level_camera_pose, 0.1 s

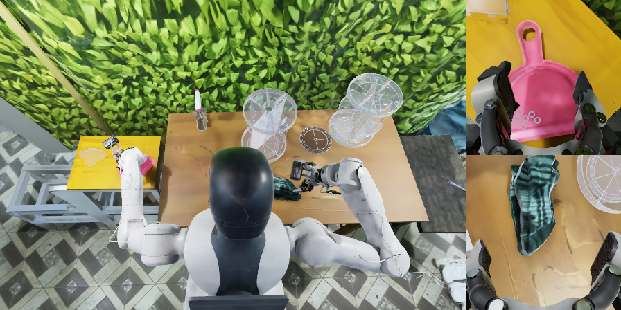R 255 1031 421, -59 76 27, 24 -15 96, 120. L -572 1207 627, -51 71 49, 69 -1 72, 66. Camera 1208, -1 89 46, 100 1 0
R564758355441576527524485596120 L357802407449571549569499572066

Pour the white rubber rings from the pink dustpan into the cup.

L353805408446571545563499578066
